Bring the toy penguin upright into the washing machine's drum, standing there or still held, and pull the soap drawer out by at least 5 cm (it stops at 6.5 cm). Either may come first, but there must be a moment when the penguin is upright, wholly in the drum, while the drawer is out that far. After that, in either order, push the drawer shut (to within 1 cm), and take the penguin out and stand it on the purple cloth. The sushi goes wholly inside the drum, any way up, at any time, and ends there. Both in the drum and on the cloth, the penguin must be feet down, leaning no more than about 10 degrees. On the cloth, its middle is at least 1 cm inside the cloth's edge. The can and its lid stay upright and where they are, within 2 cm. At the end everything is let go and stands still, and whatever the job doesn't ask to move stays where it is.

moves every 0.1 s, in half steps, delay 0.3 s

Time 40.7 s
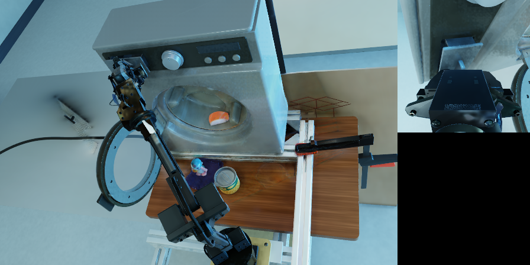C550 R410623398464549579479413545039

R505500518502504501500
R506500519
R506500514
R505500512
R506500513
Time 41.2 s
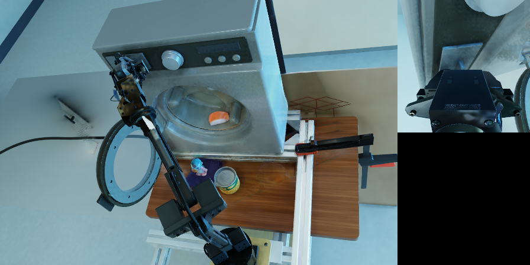C550 R410623400464549579480413545039

R506500513
R506500513
R506500513
R506500513
R505500512
R512494489501502498511
R517490472501502498511
R517490474503502499507
R516488471
R509494467
R508496469
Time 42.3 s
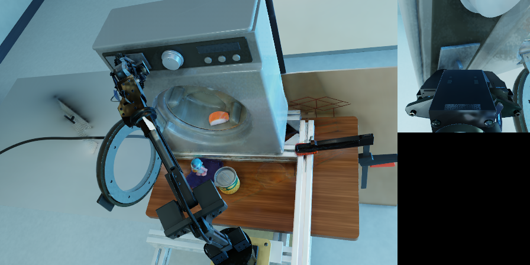C550 R412622398466549580480413544049

R505500472
R504500476
R503498478
R500500479498496499500
R502500480
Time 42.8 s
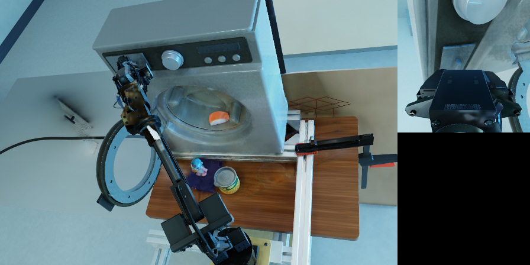C550 R415621394466548581481412544049

R502500480
R499500483
R498500487
R499502491
R498502493
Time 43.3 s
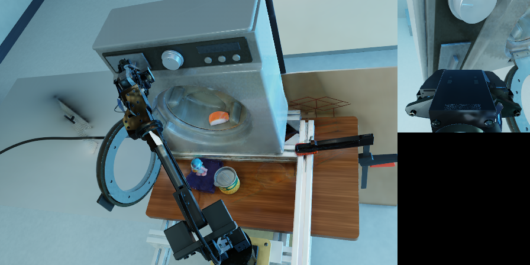C550 R416620391466548581481412544049

R496502492
R496502492
R499502496
hold
hold
hold
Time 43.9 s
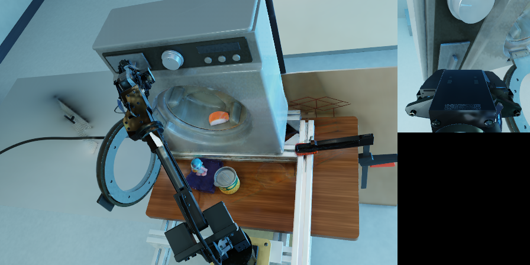C550 R416620390466549581481413545049

hold
hold
hold
hold
hold
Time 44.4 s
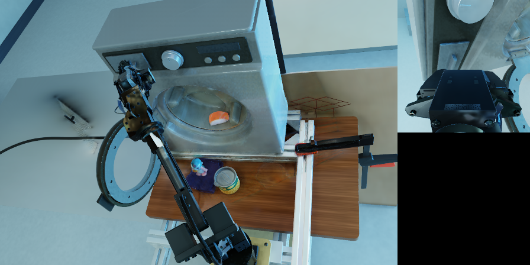C550 R416620390466549581480413545049

hold
hold
hold
hold
hold
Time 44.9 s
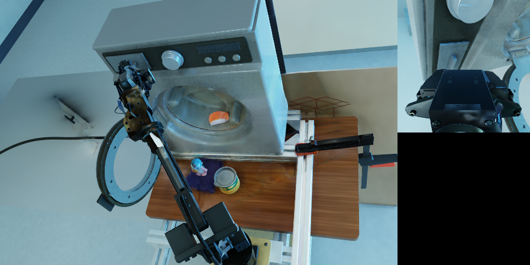C550 R416620390466549581480413545049

hold
hold
hold
hold
hold
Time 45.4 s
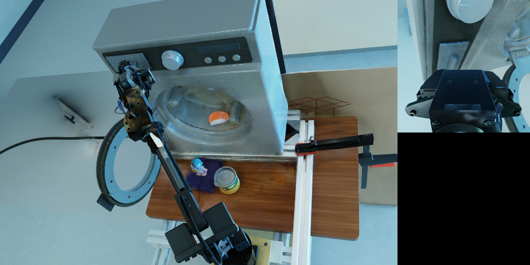C550 R416620390466549580480413545049

done
